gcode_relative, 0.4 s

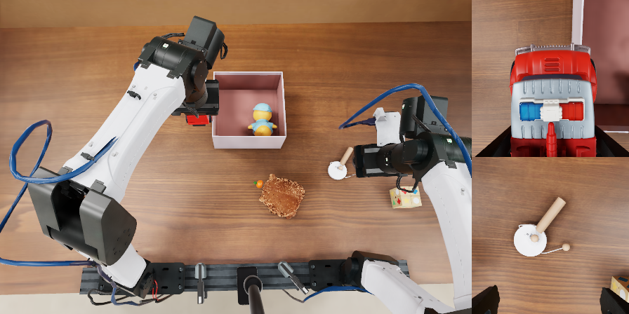R 250 -284 142, 25 -1 -97, 5 -100 2, 70. L 376 109 180, 24 2 -97, 0 -100 -2, 49. Camera 61 29 780, 30 -1 -95, -2 -100 0

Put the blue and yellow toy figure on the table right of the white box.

T1 G91 G1 X31.2 Y46.9 Z0.2 A-1.0 B1.7 C0.0 S69.3
T2 G91 G1 X-4.8 Y42.2 Z-35.5 A0.1 B0.2 C0.1 S6.8
